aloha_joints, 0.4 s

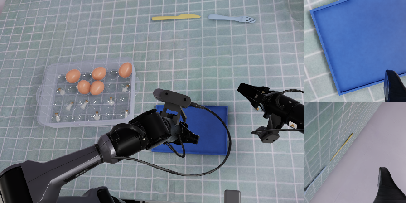R joints 23 88 -22 -35 -53 -101, 296 -64 148, 61 74 -28, -19 48 86, 30. L joints -57 77 -51 19 57 -43, 203 115 116, 29 -9 -95, -33 -94 -1, 23. Camera -30 7 863, 38 21 -90, 6 -98 -21
[-0.992, 1.337, -0.885, 0.329, 0.996, -0.747, 0.23, 0.407, 1.538, -0.381, -0.602, -0.932, -1.771, 0.30]

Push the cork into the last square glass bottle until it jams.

done
